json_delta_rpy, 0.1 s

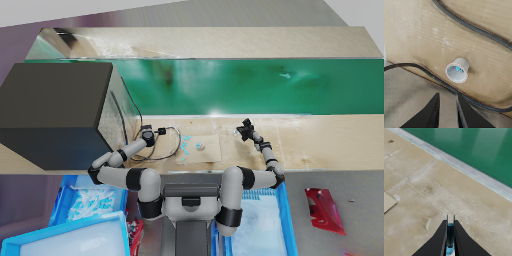R 556 -306 80, 66 61 -44, 67 -74 0, 7. L 473 275 127, 35 19 -92, -91 -19 -38, 16. Camera -193 -5 1337, 51 0 -86, 0 -100 0

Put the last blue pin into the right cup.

{"right": {"position": {"x": -0.3, "y": -0.3, "z": -4.4}, "grip": 0.00}, "left": {"grip": 0.19}}
